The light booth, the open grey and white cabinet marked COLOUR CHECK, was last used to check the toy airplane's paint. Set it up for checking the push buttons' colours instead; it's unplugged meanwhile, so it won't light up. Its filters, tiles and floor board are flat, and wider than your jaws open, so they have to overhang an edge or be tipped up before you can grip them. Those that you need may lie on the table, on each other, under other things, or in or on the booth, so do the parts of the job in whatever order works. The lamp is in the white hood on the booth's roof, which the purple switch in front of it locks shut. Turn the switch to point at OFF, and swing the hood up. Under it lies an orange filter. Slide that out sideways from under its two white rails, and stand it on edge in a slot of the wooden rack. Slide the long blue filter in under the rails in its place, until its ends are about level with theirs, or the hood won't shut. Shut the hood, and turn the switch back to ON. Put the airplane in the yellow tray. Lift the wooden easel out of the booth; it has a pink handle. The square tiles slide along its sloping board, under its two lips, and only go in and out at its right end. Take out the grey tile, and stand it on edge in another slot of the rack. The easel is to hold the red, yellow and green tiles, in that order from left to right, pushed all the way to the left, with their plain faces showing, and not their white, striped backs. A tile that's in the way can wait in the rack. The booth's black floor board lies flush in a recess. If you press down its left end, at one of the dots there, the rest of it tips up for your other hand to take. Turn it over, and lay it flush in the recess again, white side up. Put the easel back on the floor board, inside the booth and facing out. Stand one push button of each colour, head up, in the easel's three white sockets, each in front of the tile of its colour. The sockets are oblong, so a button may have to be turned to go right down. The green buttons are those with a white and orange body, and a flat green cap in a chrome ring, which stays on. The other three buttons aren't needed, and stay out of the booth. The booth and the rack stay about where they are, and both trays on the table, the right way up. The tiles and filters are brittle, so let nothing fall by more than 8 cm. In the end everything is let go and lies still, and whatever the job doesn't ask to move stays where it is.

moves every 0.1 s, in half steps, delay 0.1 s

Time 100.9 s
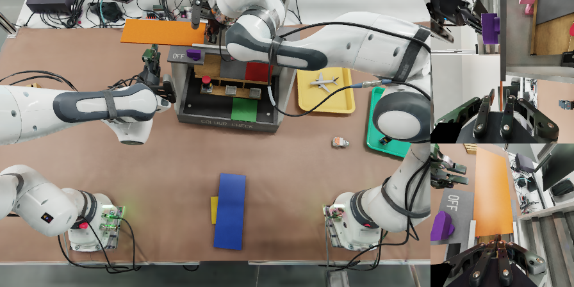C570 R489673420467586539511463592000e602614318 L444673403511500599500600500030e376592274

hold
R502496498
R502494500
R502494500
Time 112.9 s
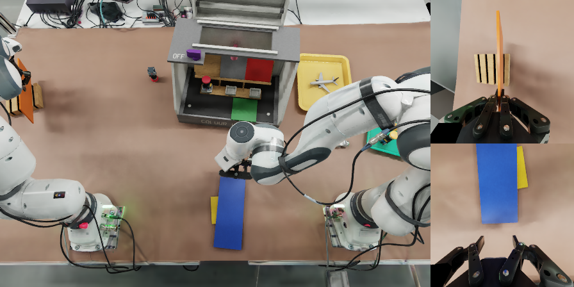C570 R517753317500600500400500510069e601606302 L280733399478597486591525533005e358613324

L492488549514504499495
L494484548512504497495
L494478546512504497495
L494476546512504497495
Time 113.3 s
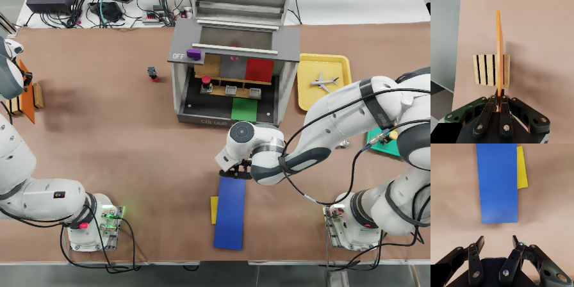C570 R517753317500600500400500510069e601606302 L280734399478597487591525533005e358614325

L494474548512504499495
L494474548512506499495
L494478542510504499495
L496486528508504499495
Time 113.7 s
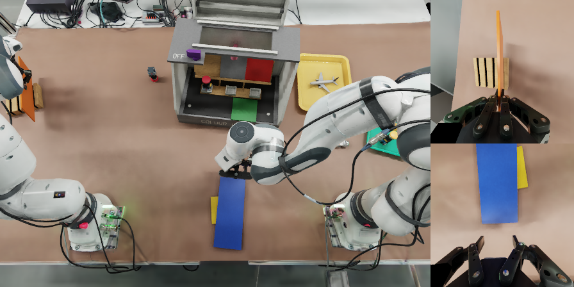C570 R517753317500600500400500510069e601606302 L279731404479597491592523533005e358614325

L495494512
hold
hold
L502504498
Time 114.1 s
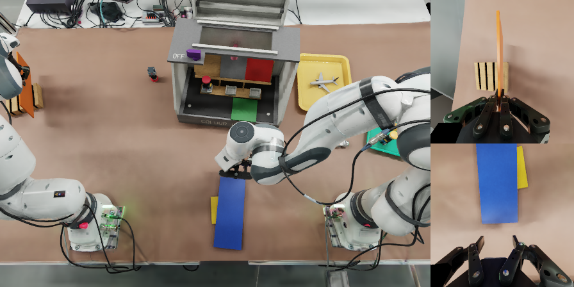C570 R517753317500600500400500510069e601606302 L278731405479597493592522532005e357614325

L504504498
L502502498
hold
hold
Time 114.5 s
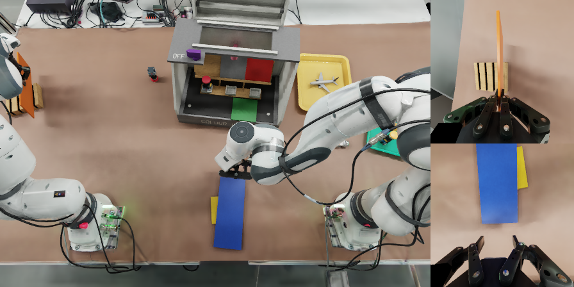C570 R517753317500600500400500510069e601606302 L278732405479597493592522532005e357615325

hold
L498504496
L496510496
L492514495500498502495
L491518493
L492514495
L494510495
L498504496
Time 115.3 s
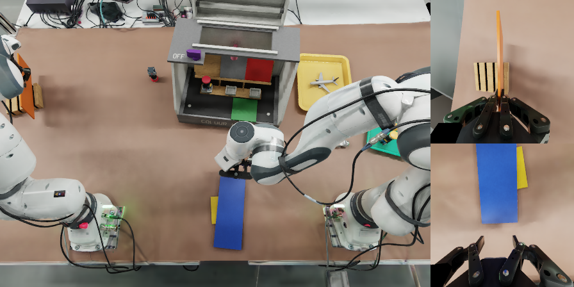C570 R517752317500600500400500510069e601606302 L277734405478597493592523533005e357615326

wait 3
L500504498
L500508496
L500510496
L500514498
L500514500
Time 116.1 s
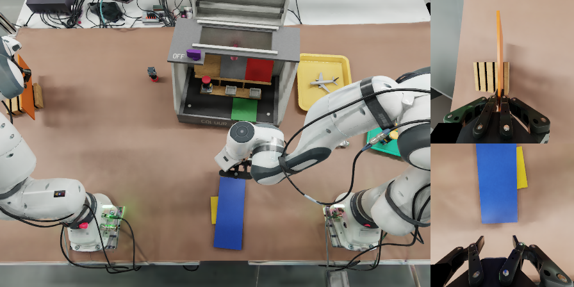C570 R517752317500600500400500510069e601606302 L277735404478597493592523533005e357616326

L500516500
L500512500
L500508500
L502504502
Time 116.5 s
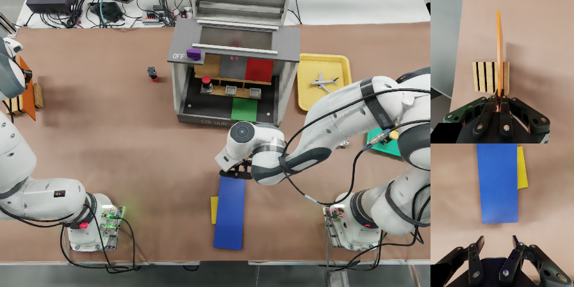C570 R517752317500600500400500510069e601606302 L277736404478597493592523533005e357616327

L502502502
hold
hold
hold
